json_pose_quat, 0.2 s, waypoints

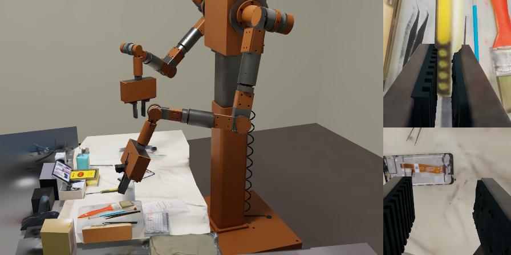R 422 -39 270, 1 0 -100, -94 -34 -1, 31. L 586 446 168, 43 0 -90, 1 -100 0, 6. Base. Camera 771 1803 887, -29 -89 -34, -95 31 0
{"right": {"position": [0.422, -0.039, 0.270], "rotation": [0.003, -0.819, 0.574, -0.006], "gripper": 0.031}, "left": {"position": [0.586, 0.446, 0.168], "rotation": [0.001, 0.975, 0.006, 0.222], "gripper": 0.006}, "base": [0.000, 0.000, 0.000]}

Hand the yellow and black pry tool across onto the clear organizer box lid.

{"right": {"gripper": 0.032}, "left": {"position": [0.580, 0.447, 0.106], "rotation": [0.000, 0.976, 0.008, 0.219], "gripper": 0.000}, "base": [0.000, 0.000, -0.001]}
